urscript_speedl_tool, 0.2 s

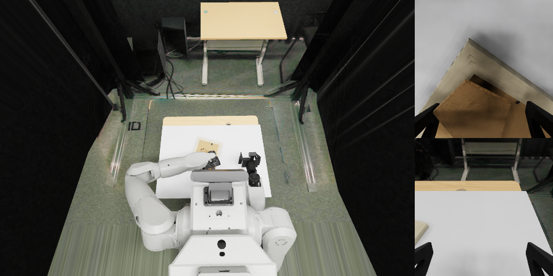R 273 1230 441, -1 38 92, 100 0 1, 89. L 22 1353 395, -4 100 4, -93 -3 -36, 82. Camera 1399, 0 91 41, 100 0 0

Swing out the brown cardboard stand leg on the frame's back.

speedl(in_tool([0.000, 0.000, 0.000, 0.00, 0.00, 0.00]), a=5) # right
rq_move(3) # right
speedl(in_tool([0.009, 0.001, 0.031, 0.02, -0.01, -0.01]), a=5) # left
rq_move(23) # left
